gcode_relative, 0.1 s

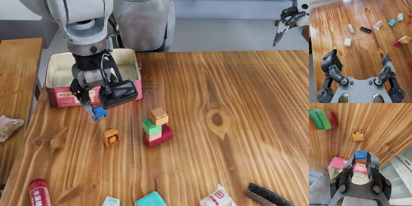R 451 -97 77, 4 4 -100, 44 -90 -2, 32. L 457 343 215, 78 -22 -59, -29 -96 -2, 121. Camera 992 -11 524, -78 6 -63, 6 100 1

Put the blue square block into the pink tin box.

T1 G91 G1 X2.2 Y-0.5 Z5.0 A-0.1 B-0.4 C0.1 S18.3
